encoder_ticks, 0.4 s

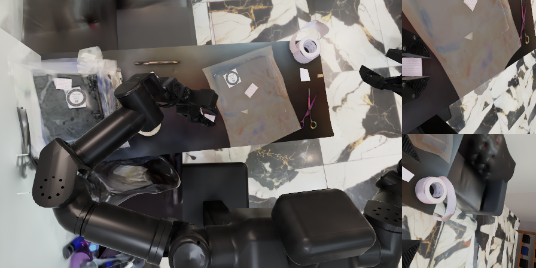R joints -26 -47 -18 -128 -19 89 55, 509 -347 203, 71 41 -58, 50 -86 0, 103. L joints 91 109 83 -118 42 15 -62, 335 129 46, -23 -64 -74, -95 30 4, 28. Camera 216 247 866, 8 -9 -99, 0 -100 9
1749,1512,1840,595,1835,3064,2679,103,3080,3284,2988,705,2526,2219,1337,28

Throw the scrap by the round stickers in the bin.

1749,1512,1840,595,1835,3064,2679,103,3009,3266,3016,607,2534,2334,1324,18
